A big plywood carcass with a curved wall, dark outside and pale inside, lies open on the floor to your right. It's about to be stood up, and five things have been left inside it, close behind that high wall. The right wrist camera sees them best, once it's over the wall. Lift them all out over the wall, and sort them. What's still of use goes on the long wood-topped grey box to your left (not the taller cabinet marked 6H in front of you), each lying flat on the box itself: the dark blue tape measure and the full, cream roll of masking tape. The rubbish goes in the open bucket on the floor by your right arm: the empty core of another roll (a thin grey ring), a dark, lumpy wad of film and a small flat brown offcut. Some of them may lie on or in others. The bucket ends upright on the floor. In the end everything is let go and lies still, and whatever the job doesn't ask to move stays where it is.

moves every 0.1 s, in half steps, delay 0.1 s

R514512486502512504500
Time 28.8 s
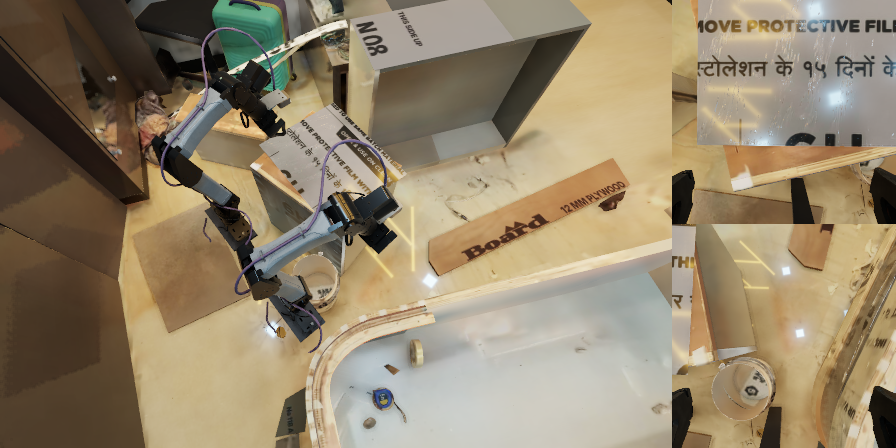C564 R528714349537588530563500423090 L453719446536590527562499421090

R531522473503522508500
R558546447508544515500
R582562431513562519500
R602578414516578524500
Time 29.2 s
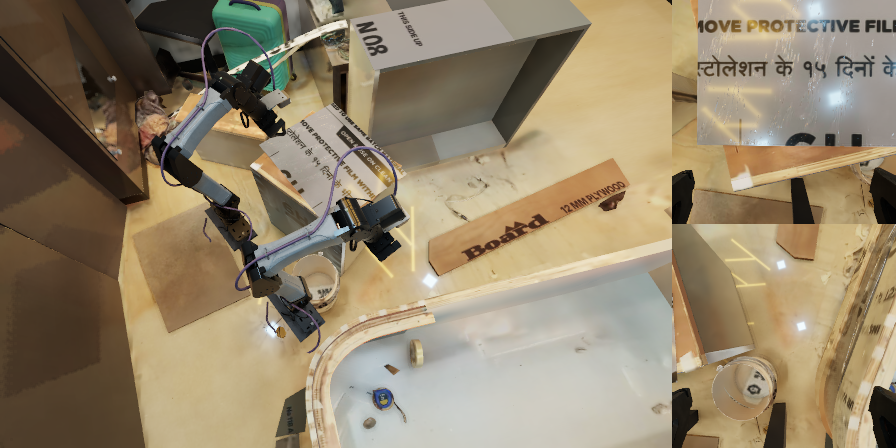C564 R532717344537589526555501417090 L453719446536590527562499421090

R614584406519588524500
R618586398523592522500
R616588394523596519500
R610588389521598518500
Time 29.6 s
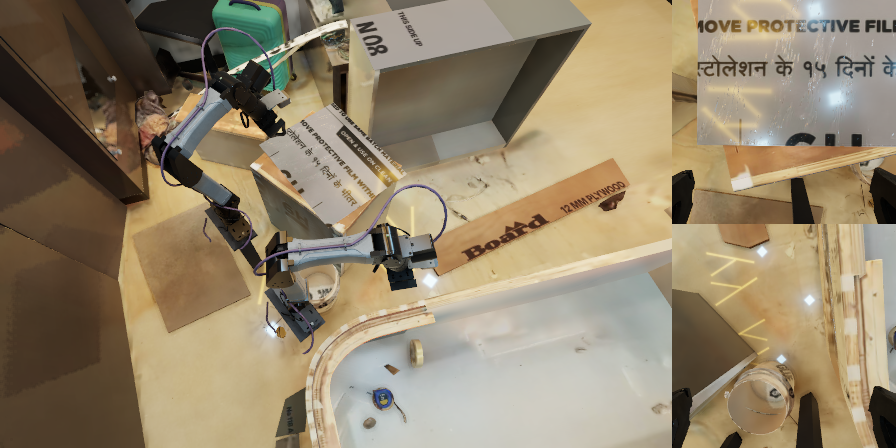C564 R550734326531594514505513401090 L453719446536590527562499421090

R607588384521598518500
R604582375520602514492
R603576367517604511492
R593576364517606511485
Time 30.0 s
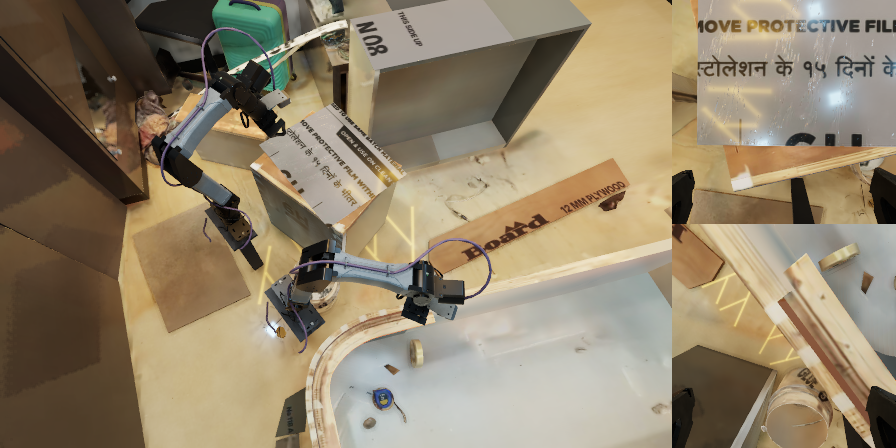C564 R563750309522597509460518410087 L453719446536590527562499421090

R586580363515606513490
R572598369513604516486
R561614376513600519491
R545640404510588522491
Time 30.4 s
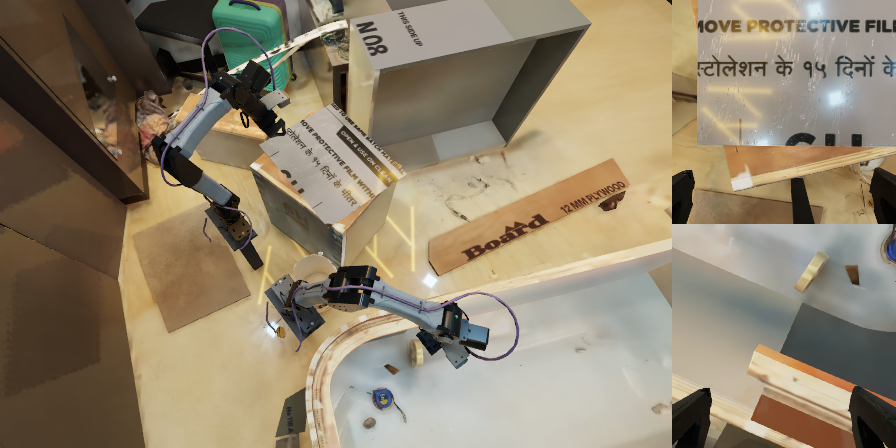C564 R580768285517598505415517451067 L453719446536590527562499421090

R535656425507578522495
R517672459505560522500
R511676481502546520500
R505676507500532516500
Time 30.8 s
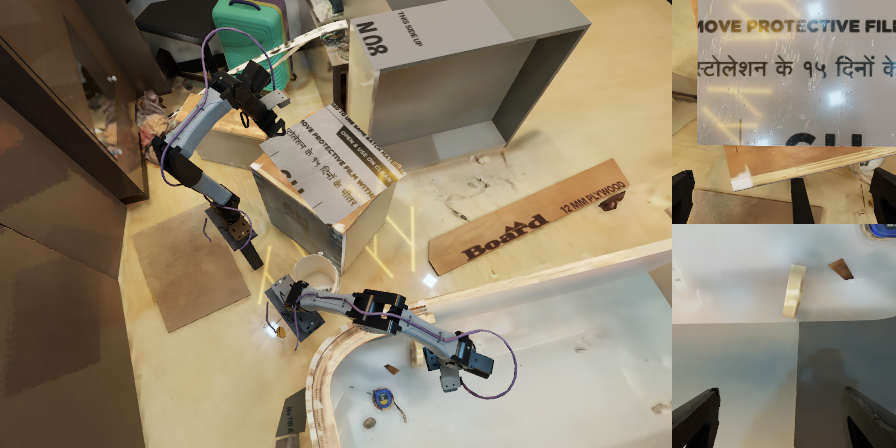C564 R585795274506600506401507486061 L453719446536590527562499421090

R506674521497524510500
R504670538495516503500
R501668548493510499500
R499654538494508500500
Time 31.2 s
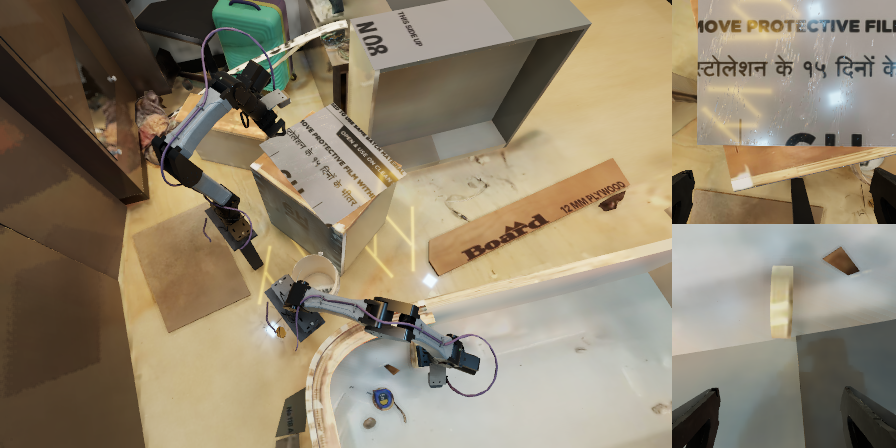C564 R585820277500600506400501496061 L453719446536590527562499421090

R500638521494506498500
R503602503494506498500
R511568493494504498500
R519530490494502495500
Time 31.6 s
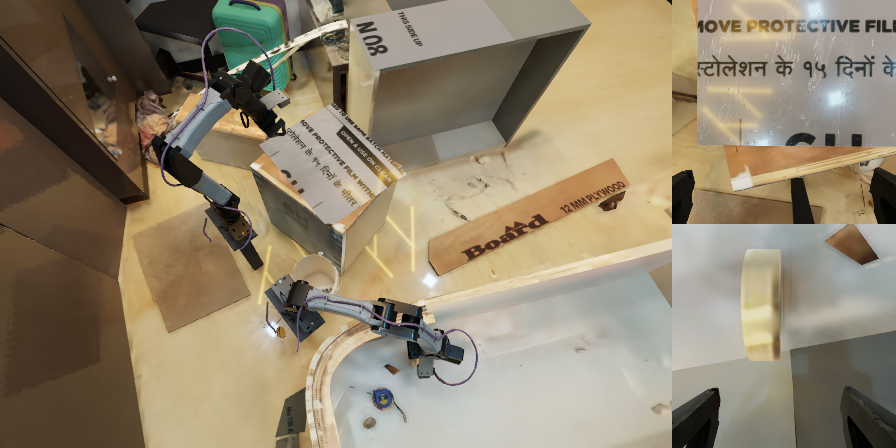C564 R582846285499600506400499498061 L453719446536590527562499421090

R515510489495502496500
R501504493
R495504496
R494504498
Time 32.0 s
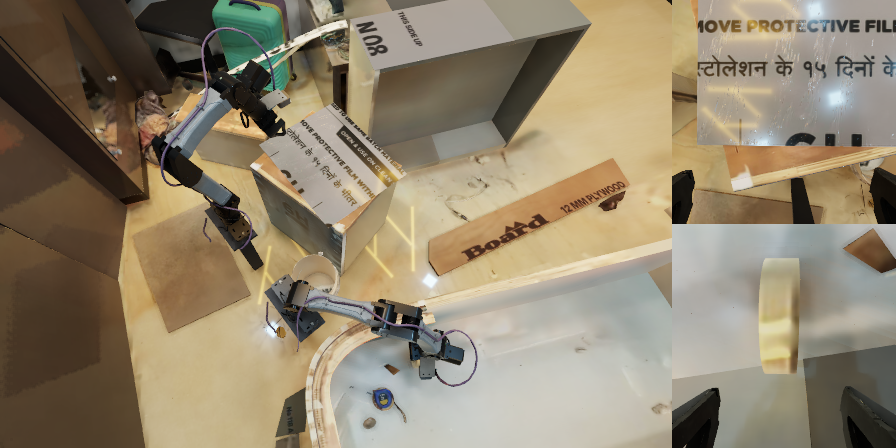C564 R585848284503600504400503498061 L453719446536590527562499421090

R493504496498502506500
R493504496
R491506498
R486508501
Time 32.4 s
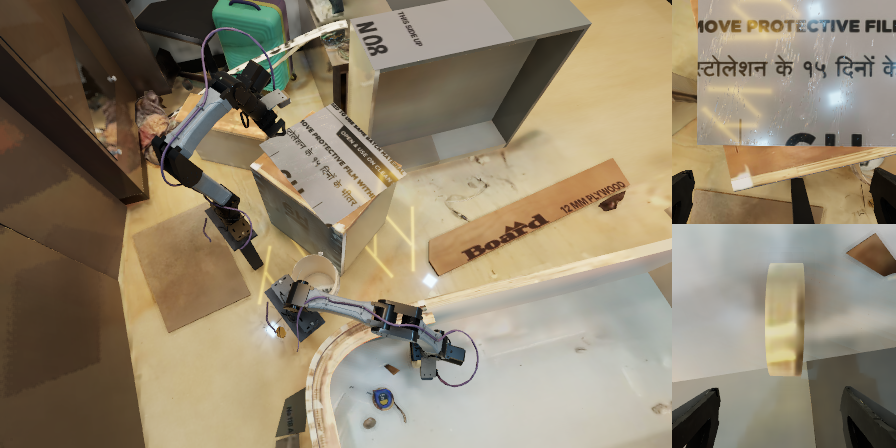C564 R586847283503600503400503499061 L453719446536590527562499421090

R486508504
R492504503
hold
hold
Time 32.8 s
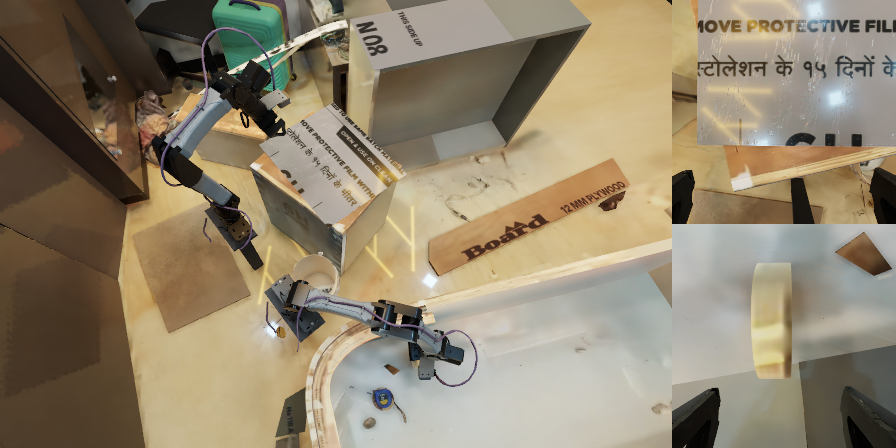C564 R584848283500600503400500499061 L453719446536590527562499421090

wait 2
R509514502503498497500
R513530503
R516550506505496497500
R511564509507496498500
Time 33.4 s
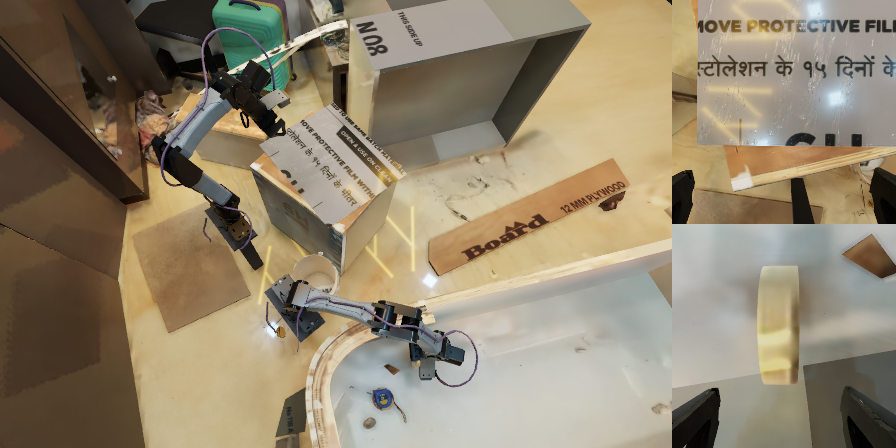C564 R585850283501600503400501499061 L453719446536590527562499421090

R504560511507496498500
R499550510506496500500
R501534508504496498500
R509524505504496495500
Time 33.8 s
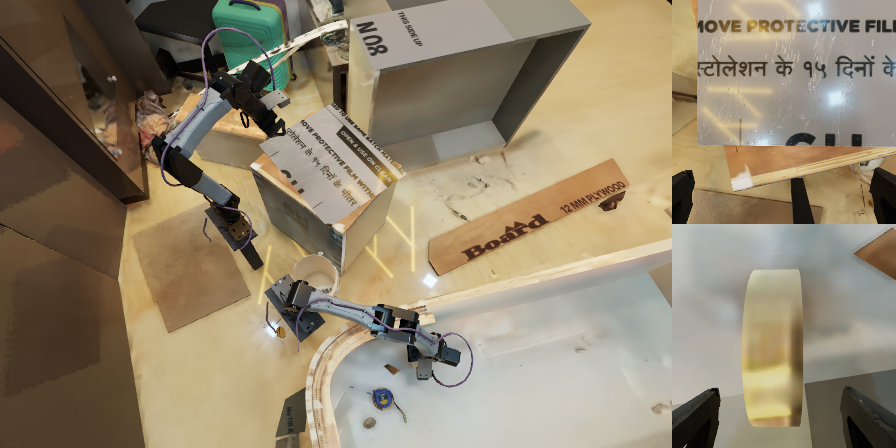C564 R585860283500600504400501499061 L453719446536590527562499421090

R509518505504496495500
R509518505504496495500
R508512506
R506506505
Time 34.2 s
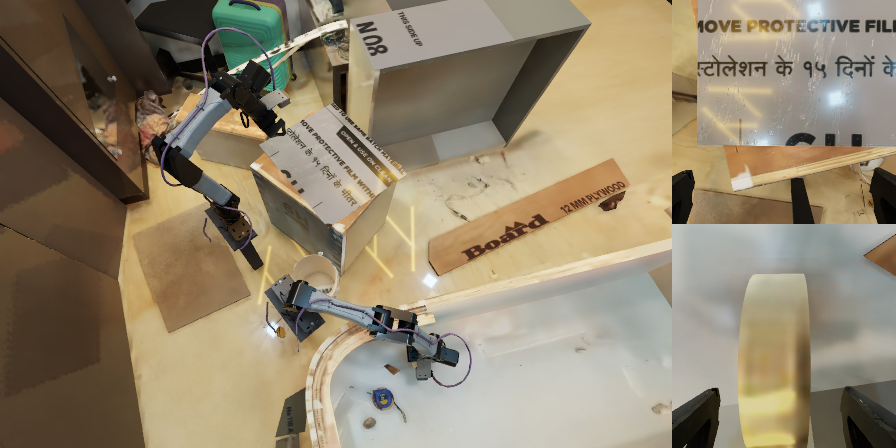C564 R585865283501600504400501499061 L453719446536590527562499421090

R506500505
R506498505
R506498505
R506498505
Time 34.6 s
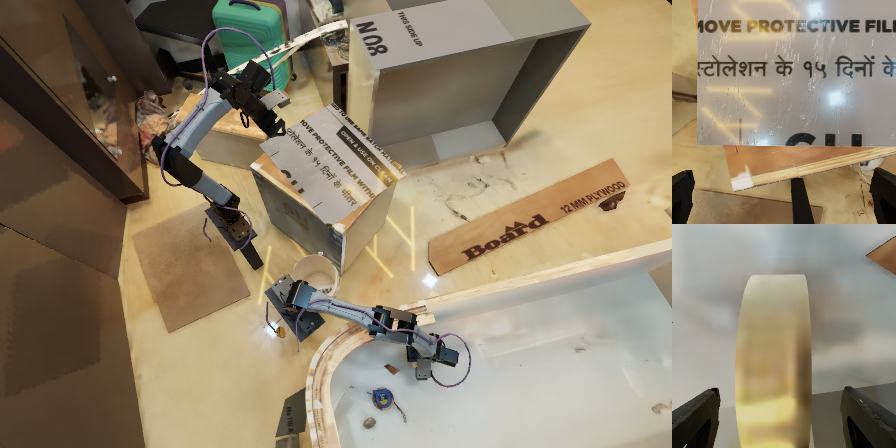C564 R585865284501600504400501499061 L453719446536590527562499421090

R506498505
R505498504
hold
hold
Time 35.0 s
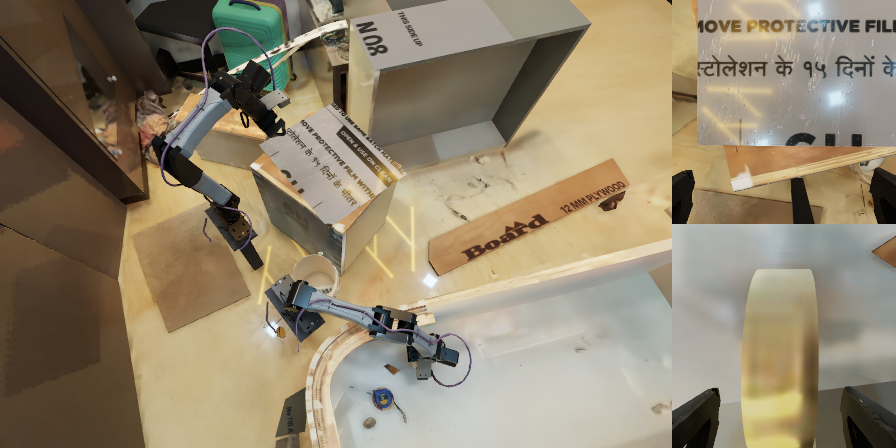C564 R586865284502600506400502498061 L453719446536590527562499421090

hold
hold
R501500498500500500460
R500500500500500500460
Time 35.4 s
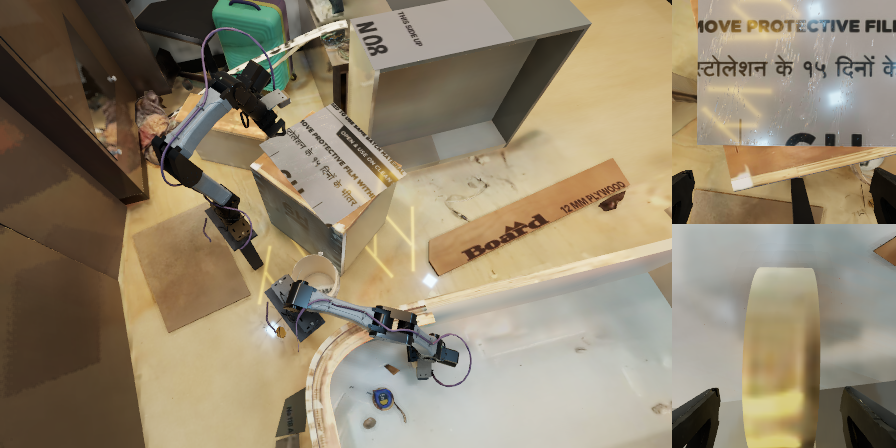C564 R586865284502600506400502497061 L453719446536590527562499421090

R500500500500500500460
R496502502499500502472
R497502500499500502472
R496502499499502502472
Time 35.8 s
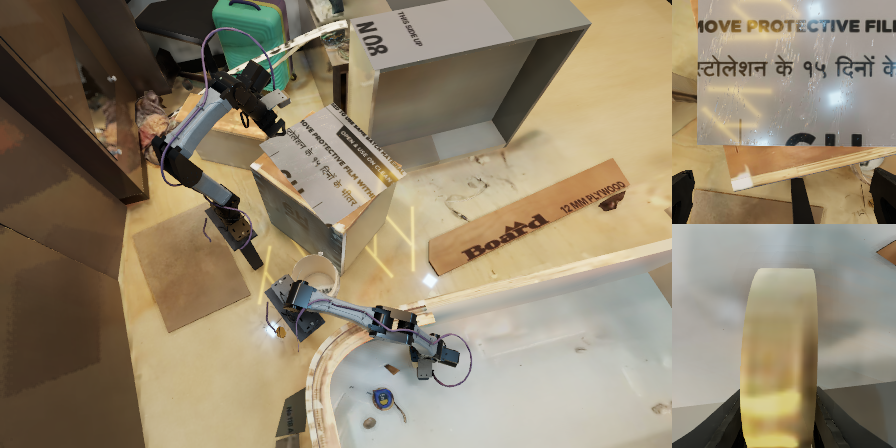C564 R586865284503600506400503497029 L453719446536590527562499421090

R519454493498502496490 L510502498503500497495
R543404487496502489490 L517502496507502495495
R546356484495502488490 L532506493509504492489
R556312477495502485490 L541504493513502488492
R555288460497506482490 L555502491518502482484
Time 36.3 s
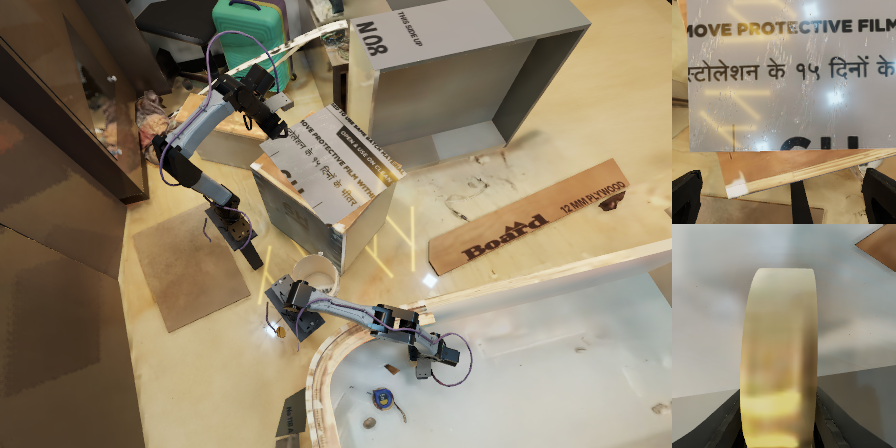C564 R585858285501600507400501497029 L456722445537589526559499419080

R537292447499510486490 L566504493521500478488
R510300445503510490490 L583506492525500474483
R491306445506512492490 L595508494527500471488
R483302459508508494490 L600508491529500467487
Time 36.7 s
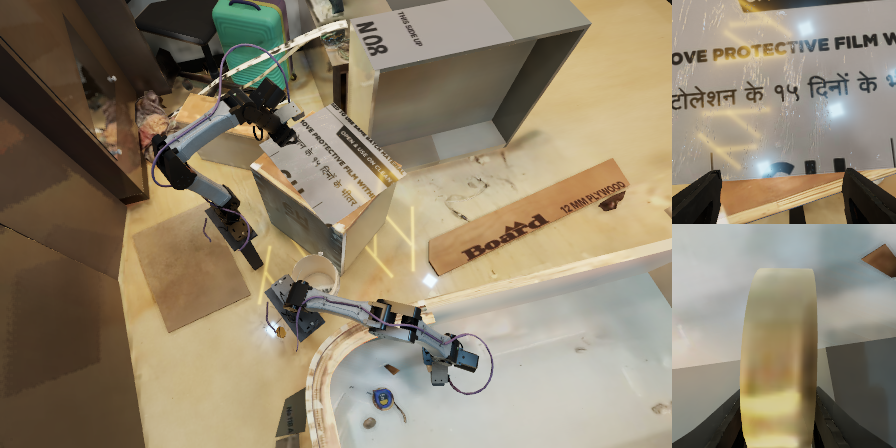C564 R591828277509599505400509501029 L467727440545585529553501415058

R486292473508506488490 L603502490528498461493
R488286490506502484490 L602496485526496457500
R484286500506500481490 L602488479525496453500
R480294514509498484490 L600482472520496452500
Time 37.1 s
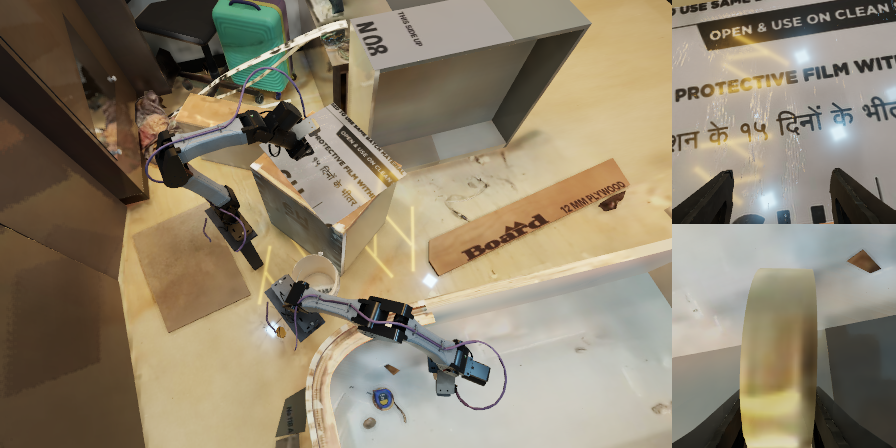C564 R590800271514599507401514506029 L482735434555576533548503412049

R475302520510498485490 L600480469517496449500
R464312545519498490490 L599480464513496448500
R461312567526498491490 L598486460509496450500
R452328606539496497490 L594488454504498449500
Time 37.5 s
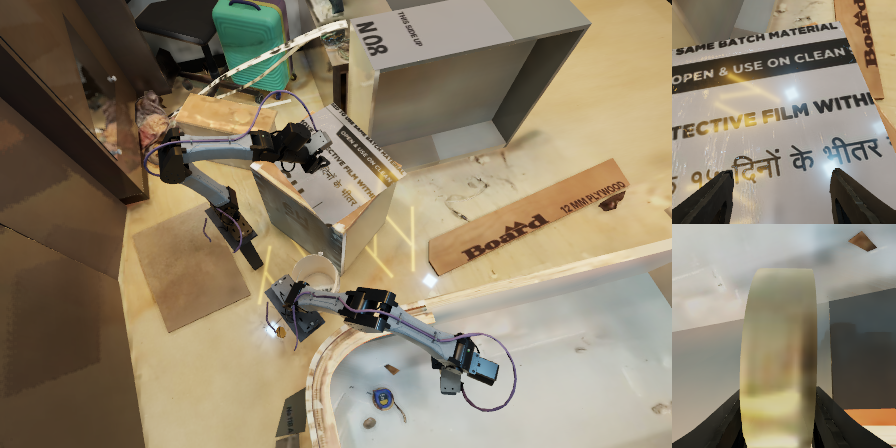C564 R586774274519597513402518507029 L496738425569563535544501410049

R443348638550496503490 L592484450502498449500
R433386671561496512490 L583478442499498446500
R428416696567494520490 L578472433496500444500
R424436703569496527490 L566468425491500443500
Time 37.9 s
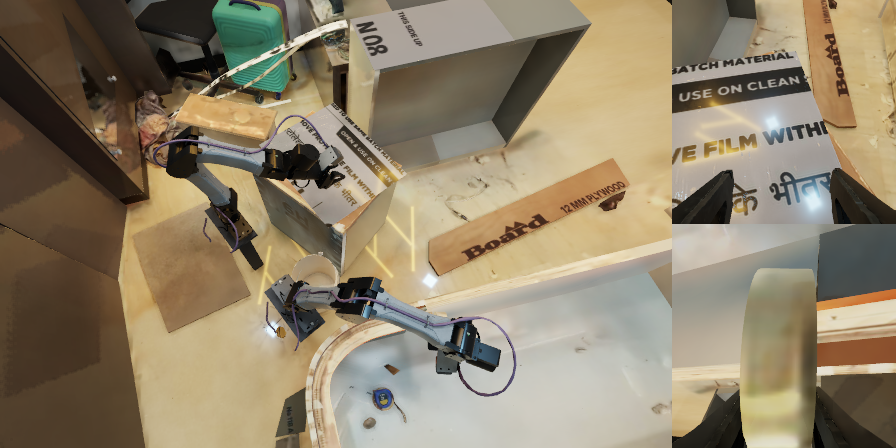C564 R579756292515593534401514506029 L508742414581550531540494408049

R421446701569500533490 L559464422488502443500
R421450695567502536490 L549460418484502442500
R420450692566506540490 L543458419483502443500
R420452689562508548490 L548470438485500453500
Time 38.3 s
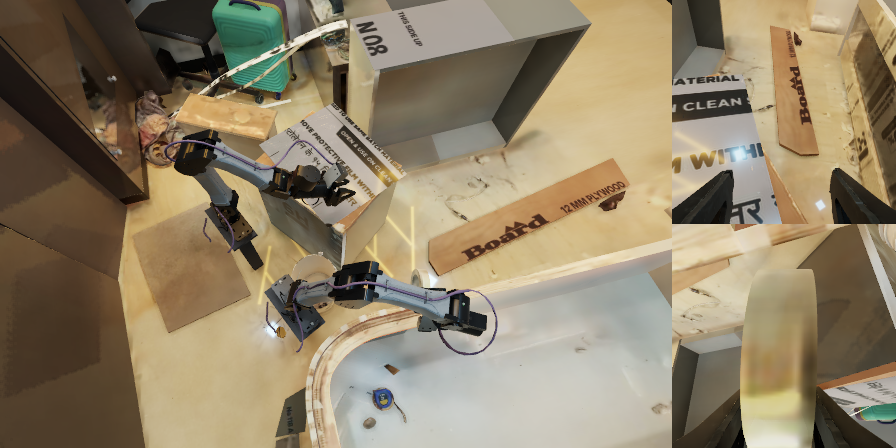C564 R568754321496579561400493503029 L517744399591534524531482407049

R419454688561508552490 L556480459486496461500
R419456681557510556490 L558490484488494474500
R422456672554512560490 L561488497491492479500
R438452647547514553490 L554476501494494482500
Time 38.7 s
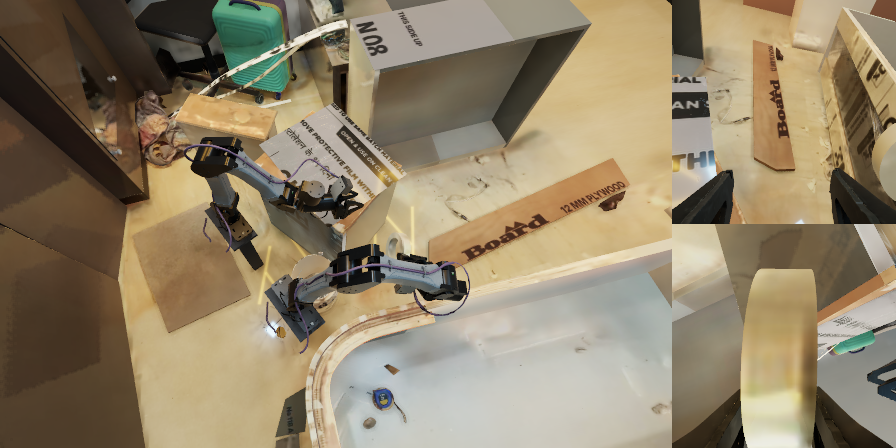C564 R555755350475557578407465496029 L524749391594527521528475407049

R453452626542514546490 L549478505496494486500
R472454592534514534490 L535484506496494489500
R481458568528514529490 L527486505497494492500
R492462540520512520490 L519484506497494492500
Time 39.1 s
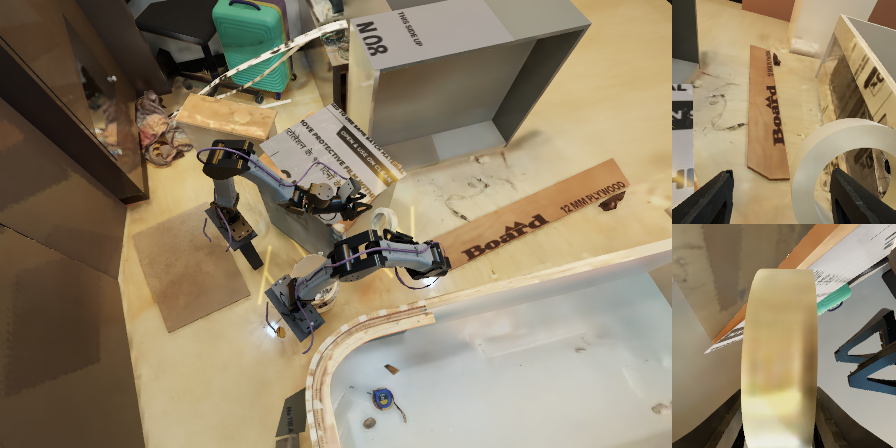C564 R547754368466538586416447490029 L531749390595525521528474408049

R496464523515510513490 L513480506497496492500
R498466512512508510490 L510480506497496492500
R495470509511508509490 L509482508497496492500
R495470509509506508490 L509482508497496492500
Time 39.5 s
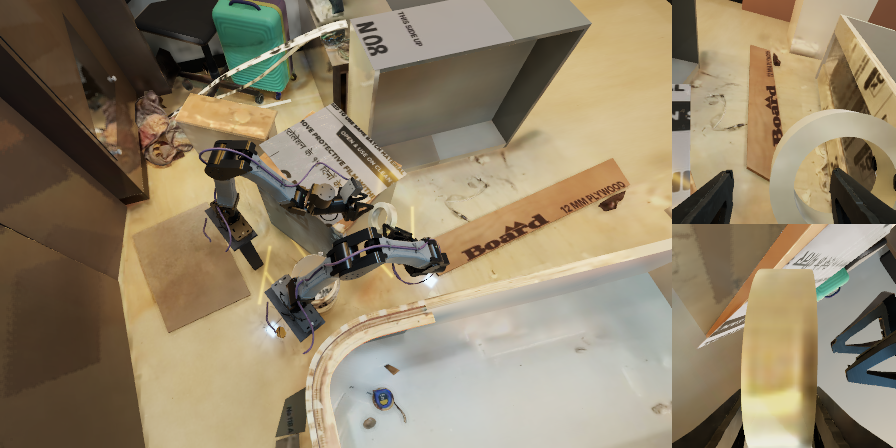C564 R547753371466534588418444490029 L532749390595525521528473408049

R495472506509506508490 L509482508498496493500
R496472505507504504490 L508482506498496493500
R495476503506502502490 L506488505500496494500
R493482502 L502494504
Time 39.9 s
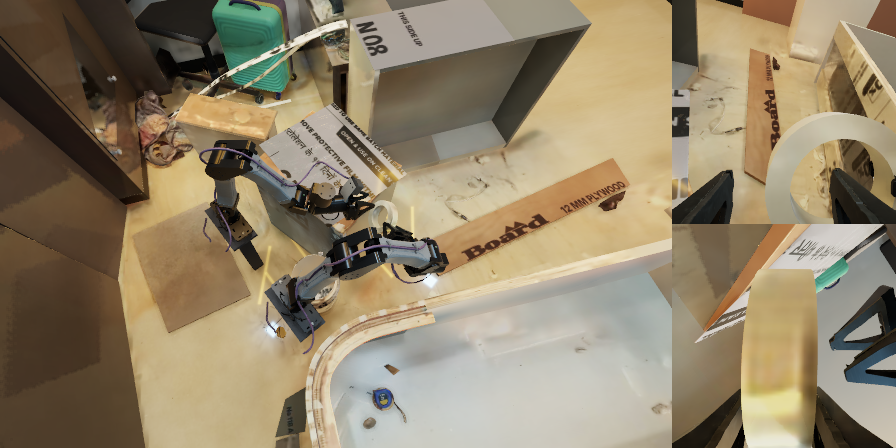C564 R547751371467530590419442490029 L533747391595522522528472408049

R494490500
R494498500
hold
hold
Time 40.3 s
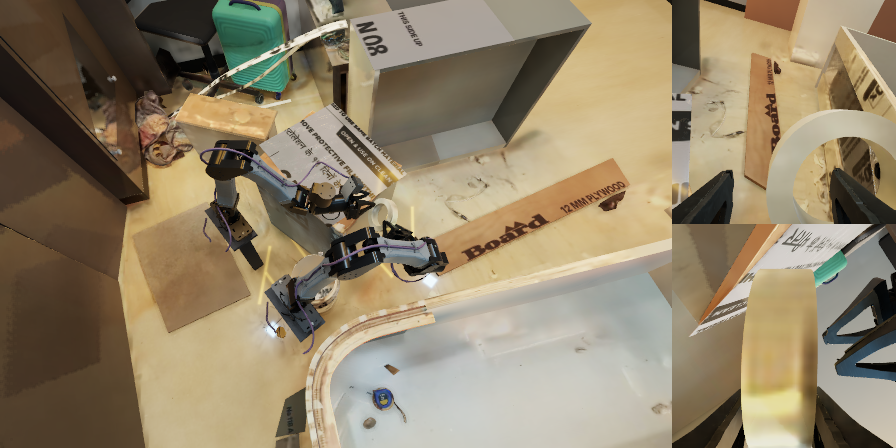C564 R547749372468529590419442490029 L533747391595521523529472409049

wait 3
L507508498499502502500
L514514499499502504500
L524524499498502506500
L531530498496504507500
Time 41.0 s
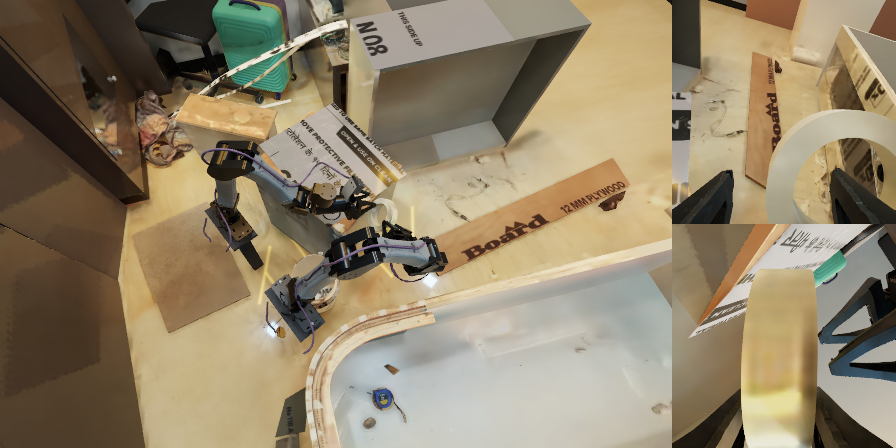C564 R546749372467528590420441490029 L534748391595522524529472409049

L528536495497504510500
L524540494495506512500
L518540491495506512500
L515538492497506510500
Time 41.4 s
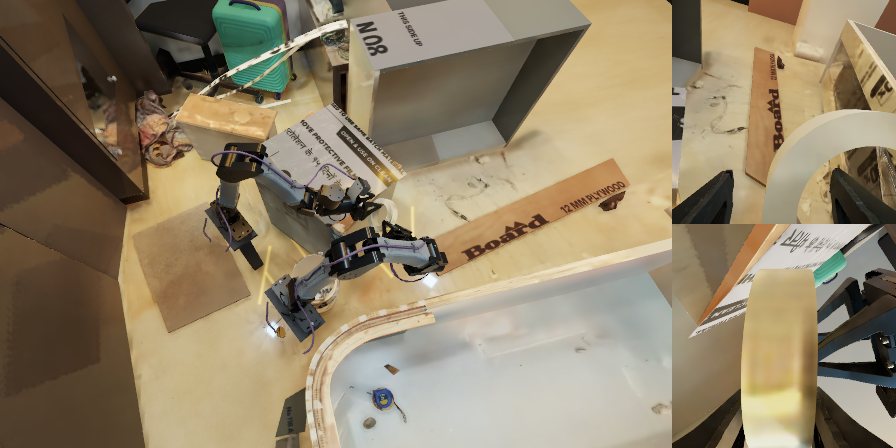C564 R546749372467528590420441490029 L538752392594524524531471409049

L512534492497506510500
L509530492496506507500
L506520492498506506500
L504514493498506506500
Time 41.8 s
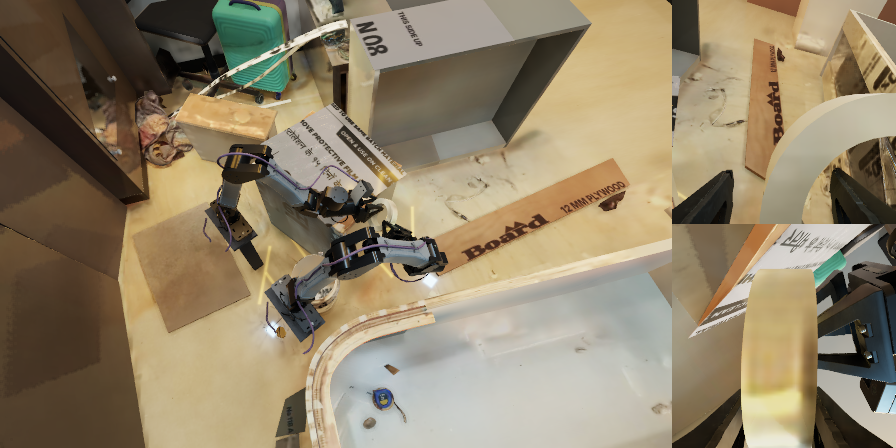C564 R546749372467528590420441490029 L540756392593527523531471409049

L502508494499504504500
L502506494497504503500
L501508496499504504460
L500510494499504504460
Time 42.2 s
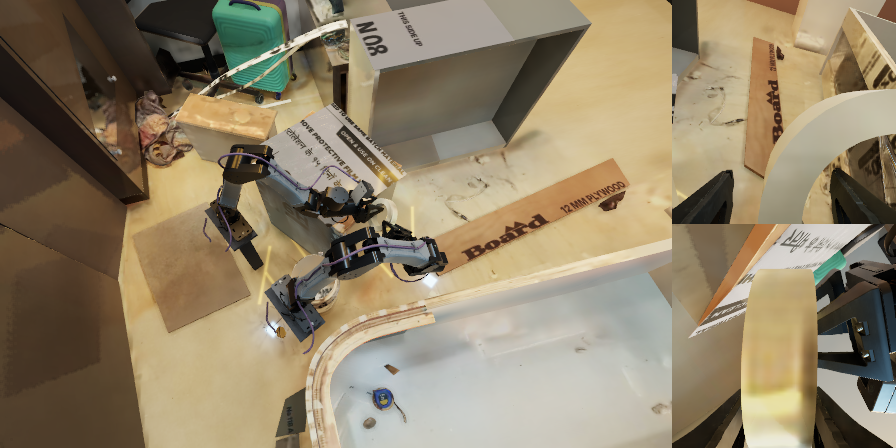C564 R546749372467528590420441490029 L540756392593527523531471409049

L501508496499504504471
R504502498 L500504497499502502479
R504502498 L500504497499502502479
L500504497499502502479
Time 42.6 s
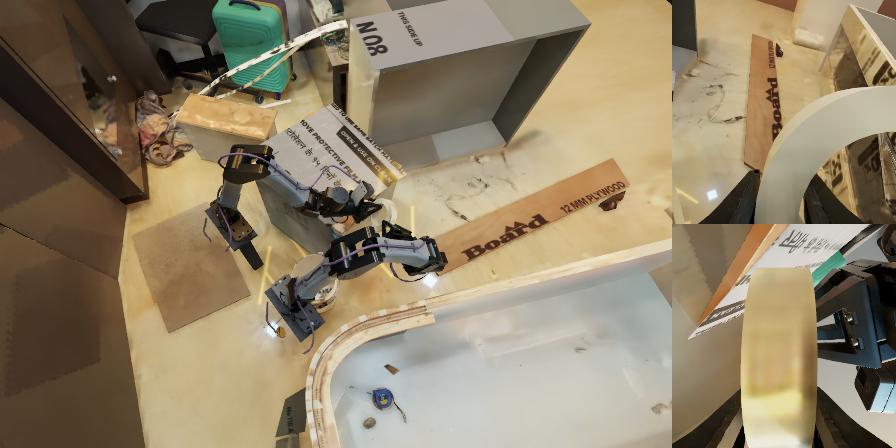C564 R546749372467529590420441489029 L540757391593529522530471409021

R503502500 L500504497
L500504497
L500504497
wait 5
R503502500500500497531
R503502500500500497531
R503502500498500499526
L502492504
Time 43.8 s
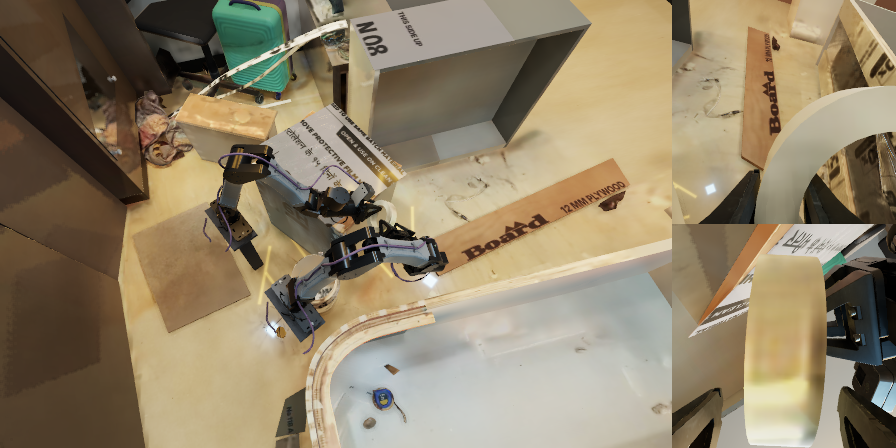C564 R547749372468529590419443489058 L540759390593531519528471409021

L502488507502496494490
L502486507502496494490
R504488480500508503500 L502486507502496494490
R511478462500514500500 L502488507501496496490
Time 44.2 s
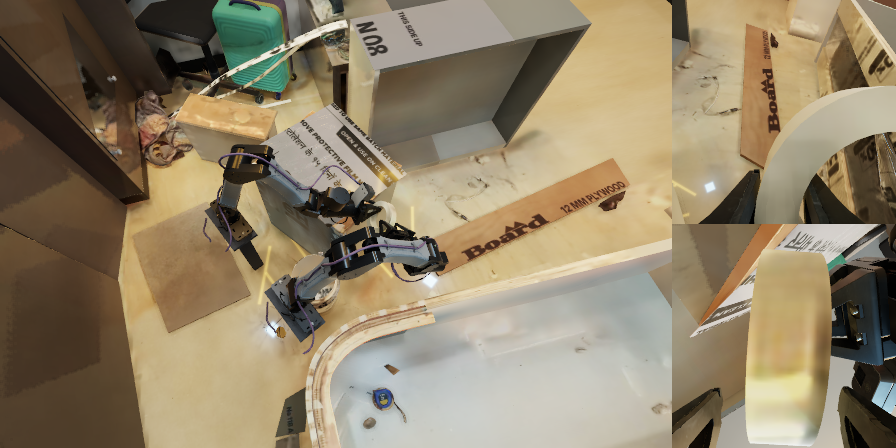C564 R547749372468529590418443489058 L540759390593532518528471409021

R518482423497520492500 L489476525501492493490
R522486390493522484500 L476464543501488493490
R515516363483506459500 L451456585501480498490
R501544351472486440500 L431446615502474501490
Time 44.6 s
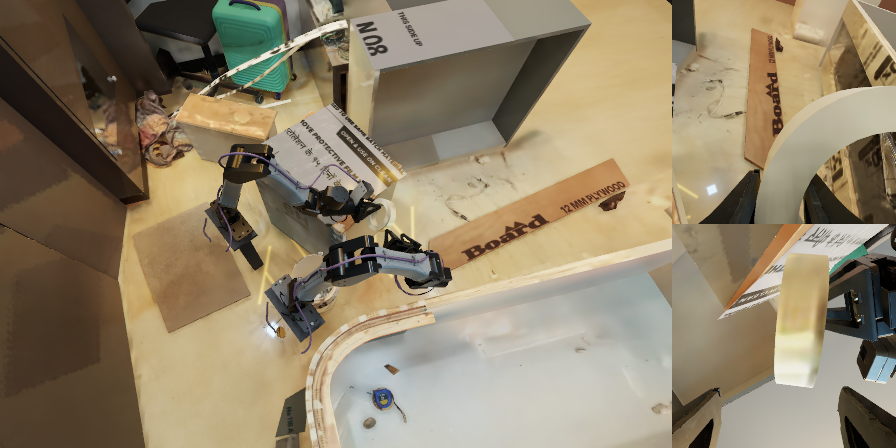C564 R552748359480533592414449500058 L539758394593531522531471410021

R486562344463468424500 L418444646502468510490
R482568340458458417500 L412462659502466523490
R480570333454448416500 L404492662501468535490
R478570329449444417500 L398518657498470546490
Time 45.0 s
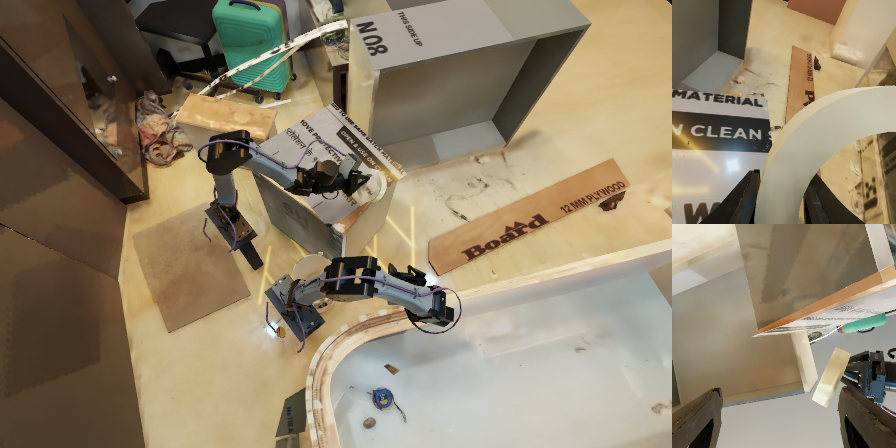C564 R553755333490553584402482500058 L528748419586531540549472417021

R479568324446436422500 L394534649495474549490
R481566321443430425500 L395536642493476549490
R481560318441422434506 L393526635489478543490
R484554313438418440506 L391516631487480536490
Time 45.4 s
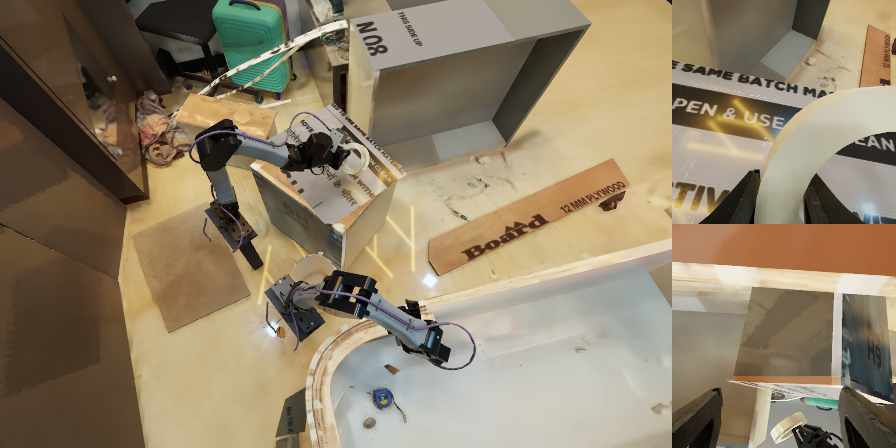C564 R549764310494572569403511480058 L513752445569547554568482429021

R480548307437410454513 L385514625486480532490
R472548305436408467510 L383516621483480530490
R469562308436404477516 L382512617481482528490
R468574312438404484511 L383514616477482527490
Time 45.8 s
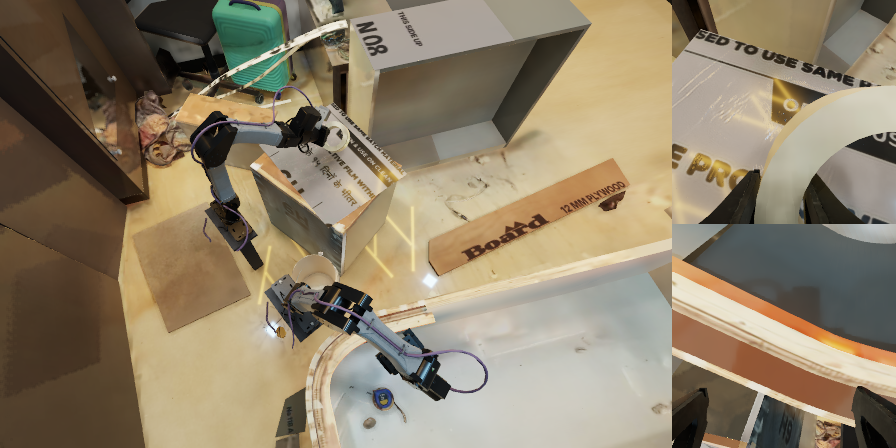C564 R545770278496592539425523438075 L492754474548561564584491446021

R480610336444412489512 L380512613474484528490
R495640354451422490506 L379508608471484525490
R513672393464438490500 L377498601468484522490
R522690422474452491500 L376490596466484521490
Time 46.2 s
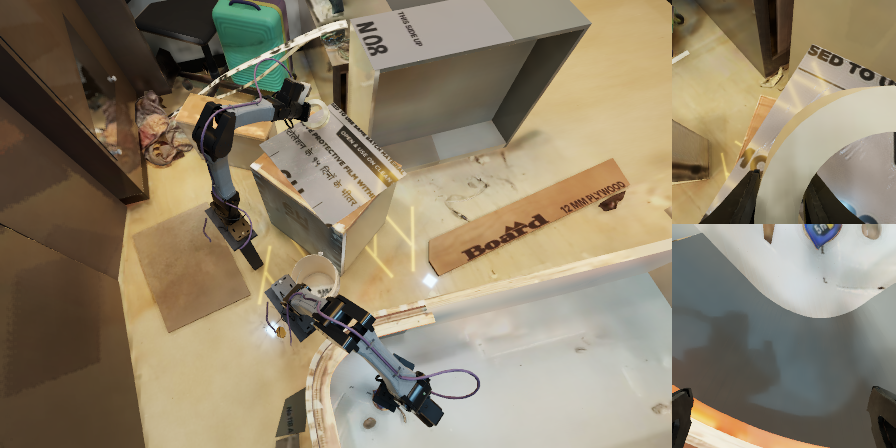C564 R540782257492599515452509413088 L474753496532568565592495460021

R533694439481466489500 L368504587463484519490
R538692446482474487500 L361522576460484516490
R541690448483480486500 L354560557456482512490
R544686445483484486500 L353584543454482511490
